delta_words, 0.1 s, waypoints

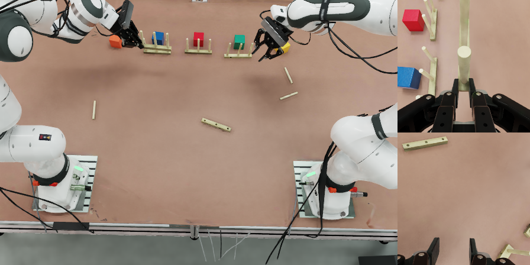R 266 1004 801, -49 85 -18, -64 -22 74, 40. L -234 1011 859, 59 80 -5, -7 -2 -100, 17. Camera 1169, 1 91 40, 100 -2 0

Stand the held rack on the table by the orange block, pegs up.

R right 21 down 7 away 12 tipaway 4 ccw 6 tipright 3 open 1 L left 28 up 1 away 4 cw 3 tipright 2 close 17
